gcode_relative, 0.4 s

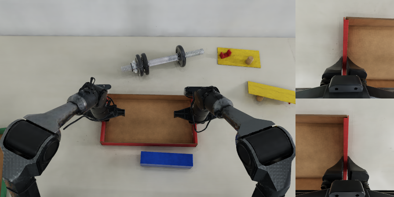R 330 -180 28, 2 -1 -100, 0 -100 1, 8. L 332 158 27, 3 1 -100, 0 -100 -1, 8. Camera 11 0 909, 42 0 -91, 2 -100 1

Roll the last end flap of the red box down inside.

T1 G91 G1 X0.1 Y-0.2 Z0.2 A0.0 B0.0 C0.0 S0.0
T2 G91 G1 X0.0 Y0.4 Z-0.1 A0.0 B0.0 C0.0 S0.0
